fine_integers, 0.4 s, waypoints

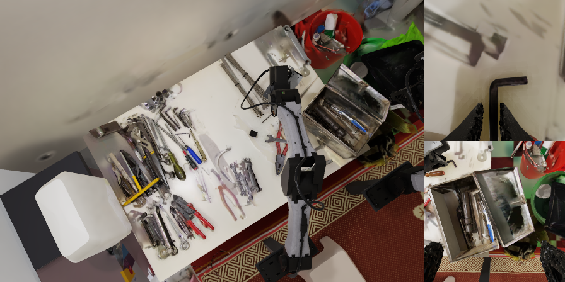R 274 -272 306, 44 1 -90, 0 -100 -1, 94. L 497 -89 14, 19 -44 -88, -91 -40 0, 18. Camera 316 335 1032, 16 -10 -98, -53 -85 0
27422,-27238,30592,-30478,39,-7008,9400,49669,-8905,1431,23513,-15295,5986,1826

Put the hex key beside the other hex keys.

27410,-27235,30597,-30477,39,-7006,9400,49230,-8488,553,23754,-15328,5580,1466
